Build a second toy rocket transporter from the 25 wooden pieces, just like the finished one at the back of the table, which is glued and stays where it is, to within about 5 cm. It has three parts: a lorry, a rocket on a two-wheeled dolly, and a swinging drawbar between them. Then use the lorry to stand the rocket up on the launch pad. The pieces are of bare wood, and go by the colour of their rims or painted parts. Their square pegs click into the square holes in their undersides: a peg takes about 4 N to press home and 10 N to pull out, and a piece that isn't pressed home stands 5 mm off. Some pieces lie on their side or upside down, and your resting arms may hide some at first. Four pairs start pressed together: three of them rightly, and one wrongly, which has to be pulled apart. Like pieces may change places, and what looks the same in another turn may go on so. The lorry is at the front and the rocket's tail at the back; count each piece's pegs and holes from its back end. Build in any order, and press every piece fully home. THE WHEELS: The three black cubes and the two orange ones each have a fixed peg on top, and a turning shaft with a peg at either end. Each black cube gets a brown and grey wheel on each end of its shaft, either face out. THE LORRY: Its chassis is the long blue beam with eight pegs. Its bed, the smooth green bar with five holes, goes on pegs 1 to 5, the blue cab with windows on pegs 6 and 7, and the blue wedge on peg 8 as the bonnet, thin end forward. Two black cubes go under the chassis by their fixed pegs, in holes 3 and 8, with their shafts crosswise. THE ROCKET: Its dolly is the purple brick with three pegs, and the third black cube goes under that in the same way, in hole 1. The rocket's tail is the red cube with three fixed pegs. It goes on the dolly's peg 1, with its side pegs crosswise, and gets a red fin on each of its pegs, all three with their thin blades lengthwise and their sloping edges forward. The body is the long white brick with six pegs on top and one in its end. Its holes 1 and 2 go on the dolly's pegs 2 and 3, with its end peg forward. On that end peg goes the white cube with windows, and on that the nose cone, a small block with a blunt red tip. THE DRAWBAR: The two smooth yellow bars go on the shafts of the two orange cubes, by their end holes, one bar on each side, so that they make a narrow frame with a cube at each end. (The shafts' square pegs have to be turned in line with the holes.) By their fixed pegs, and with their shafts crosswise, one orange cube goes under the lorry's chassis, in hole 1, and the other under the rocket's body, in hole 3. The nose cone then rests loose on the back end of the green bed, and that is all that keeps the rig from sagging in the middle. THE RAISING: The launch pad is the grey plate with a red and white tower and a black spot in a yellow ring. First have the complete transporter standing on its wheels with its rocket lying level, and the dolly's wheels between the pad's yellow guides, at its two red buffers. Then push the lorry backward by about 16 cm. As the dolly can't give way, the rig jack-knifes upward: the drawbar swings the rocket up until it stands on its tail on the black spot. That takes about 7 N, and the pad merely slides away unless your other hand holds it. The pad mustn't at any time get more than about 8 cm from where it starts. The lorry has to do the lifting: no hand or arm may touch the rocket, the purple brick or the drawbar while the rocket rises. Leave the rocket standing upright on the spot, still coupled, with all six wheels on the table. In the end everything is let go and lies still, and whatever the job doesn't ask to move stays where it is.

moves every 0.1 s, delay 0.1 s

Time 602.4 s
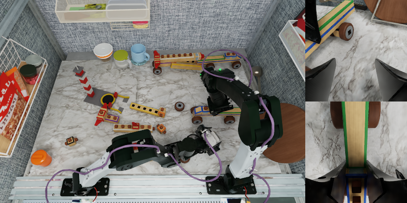C558 R574699359545589499500499400032 L570699331587500550549513414069

R499498499
R499498499
R499498499
R499498499
R499498499
R499498499
R499498499
R496503498499500502490
R494507497499500503490
R492511497498500505490
R490515496497500506490
R488519495497500507490
R485522495496500509490
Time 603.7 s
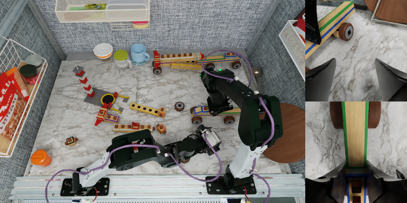C558 R573700359545589499500499400032 L570699331587500550549513414069

R484524494496501510490
R483526493495501511490
R483526492494501510490
R483526492494501510490
R484525492494501510490
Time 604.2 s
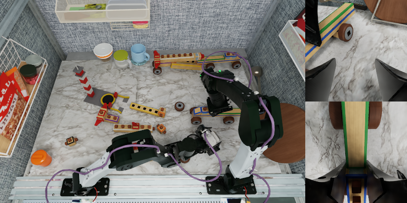C558 R573701359544590500500499400032 L570699331587500550549513414069

R484525492494501510490
R488520494495500507490
R492515495496500505490
R496509496497500502490
R500504497498500500490
R503499498499499498490
R506494500501499496490
R506494500501499496490
R506494500501499497490
R506494500501499497490
R506494500501499497490
R506495500501499497490
R506495500501499497490
R505495500501499497490
R505495500501499497490
R505495500501499497490
R505495500501499497490
R505495500501499497490
R505495500501499497490
R505495500501500497490
R504495500
R502496499
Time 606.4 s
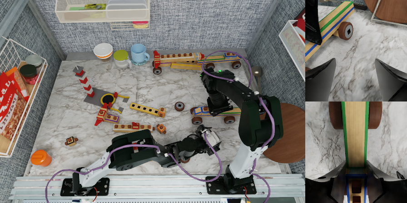C558 R574700359545589500501500400032 L570699331587500550549513414069

R501497499
R501497499
R501497499
R500497499
R500497499
R500497499
R500497499
R500497499
R500497499
R500498500
hold
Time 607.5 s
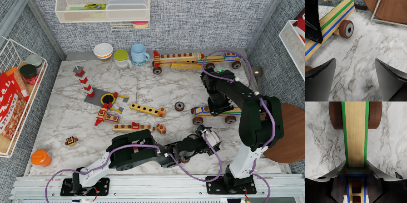C558 R574699359546589500501500400032 L570699331587500550549513414069

hold
hold
R499500501500500500518
R499500501500500500518
R499500501500500500517
R498501501
